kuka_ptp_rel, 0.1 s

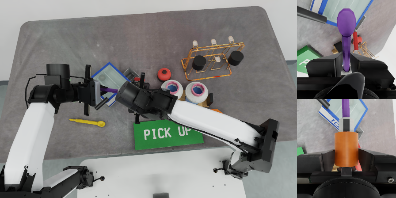R joints 61 106 97 -51 23 153, 282 69 188, 56 22 -80, 83 -21 52, 42. L joints -3 77 65 -50 35 99, 311 182 184, 33 -60 -73, 83 -18 52, 14. Camera 35 33 796, 35 -2 -94, -8 -100 -1

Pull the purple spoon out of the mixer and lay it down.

R: PTP_REL {A1 -0.16, A2 -1.73, A3 -2.13, A4 0.33, A5 0.16, A6 0.28}
R: GRIP(26.8)
L: PTP_REL {A1 0.79, A2 0.31, A3 0.20, A4 -0.37, A5 0.21, A6 0.91}
L: GRIP(0.0)
